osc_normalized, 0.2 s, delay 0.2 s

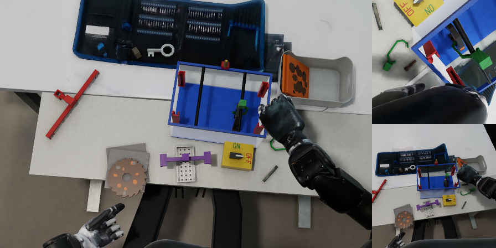R 492 -139 180, 30 5 -95, 53 82 21, 29, tips -33 87 168, -36 138 179, -33 94 115, -52 95 112, -70 99 108. L 210 200 14, 84 -54 -1, -1 -1 -100, 29, tips 3 89 164, 5 141 177, 14 99 111, 32 102 111, 50 107 111. Camera 145 10 1279, 25 5 -97, 20 -98 0

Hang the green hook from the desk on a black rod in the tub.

[-0.012, -0.126, -0.135, 0.119, 0.148, -0.125, 0.17, 0.000, 0.000, 0.000, 0.000, 0.000, 0.000, 0.000, 0.000, 0.000, 0.000, 0.000, 0.000, 0.000, 0.000, 0.000, 0.000, 0.000, 0.000, 0.000, 0.000, 0.000, 0.40, 0.000, 0.000, 0.000, 0.000, 0.000, 0.000, 0.000, 0.000, 0.000, 0.000, 0.000, 0.000, 0.000, 0.000, 0.000]
